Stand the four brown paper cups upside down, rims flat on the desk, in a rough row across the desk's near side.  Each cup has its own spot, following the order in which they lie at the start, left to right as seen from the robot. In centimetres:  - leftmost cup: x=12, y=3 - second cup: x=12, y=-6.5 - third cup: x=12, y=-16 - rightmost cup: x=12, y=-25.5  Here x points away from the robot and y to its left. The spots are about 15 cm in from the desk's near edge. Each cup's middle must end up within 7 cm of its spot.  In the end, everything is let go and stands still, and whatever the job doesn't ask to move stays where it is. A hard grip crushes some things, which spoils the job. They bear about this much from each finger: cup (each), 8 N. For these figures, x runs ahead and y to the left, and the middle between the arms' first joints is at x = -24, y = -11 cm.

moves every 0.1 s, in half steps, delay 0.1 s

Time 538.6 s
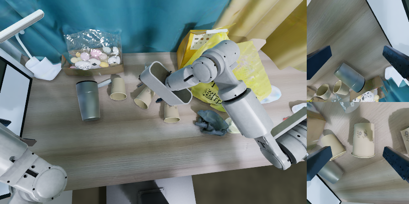C571 R509654310468593519578537449091e585595252 L410637267499600502417498556094e454598237

R502530498500500500495
R502528500500498500495
R502528500498498502495e514504505
R500522498498500502495e514502505
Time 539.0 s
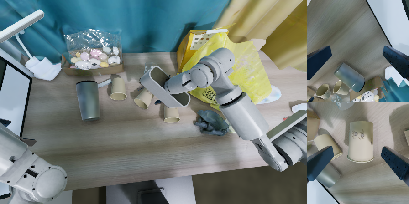C571 R510661309467593518578537450085e586598252 L410637267499600502417498556094e454598237

R496520500500500500495
R492524503
R492524503
R492520501
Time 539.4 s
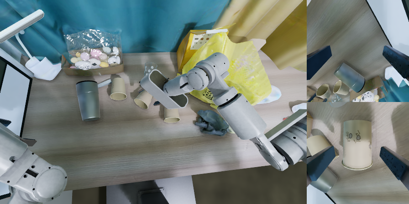C571 R509665310468593518578537450081e587598252 L410637267499600502417498556094e454598237

R492518501
R492516501
R494512499
R494512499
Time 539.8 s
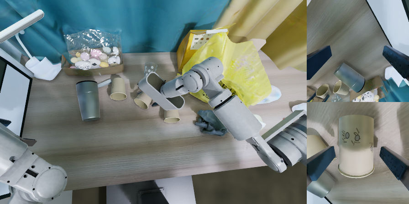C571 R508669310468593518578537450081e585597251 L410637267499600502417498556094e454598237

R494514501
R496510502e500488504
R498506502e503490506
R498504502
